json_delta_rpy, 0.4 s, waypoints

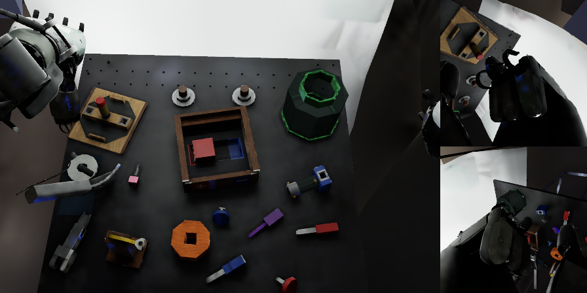R 382 -293 207, -7 42 -91, -99 -16 0, 42, tips 40 104 67, 42 36 74, 23 74 2, 36 73 -13, 47 71 -29. L 540 207 135, -8 -23 -97, 96 23 -13, 38, tips 35 -102 77, 32 -37 80, 25 -73 17, 41 -70 5, 56 -67 -8. Camera 165 -14 701, 46 -1 -89, -2 -100 0

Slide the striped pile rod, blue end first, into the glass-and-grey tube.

{"right": {"rotation": {"roll": -0.1, "pitch": 0.0, "yaw": 0.0}, "grip": 0.41, "thumb": {"thumb_x": -0.1, "thumb_y": 0.4, "thumb_z": 0.1}, "index": {"index_x": 0.0, "index_y": -0.4, "index_z": 0.1}}, "left": {"position": {"x": 46.3, "y": -29.3, "z": -44.7}, "rotation": {"roll": 1.3, "pitch": -7.3, "yaw": 8.4}, "grip": 0.36, "thumb": {"thumb_x": 0.0, "thumb_y": -0.5, "thumb_z": 0.1}, "index": {"index_x": 0.0, "index_y": 0.4, "index_z": 0.1}}}
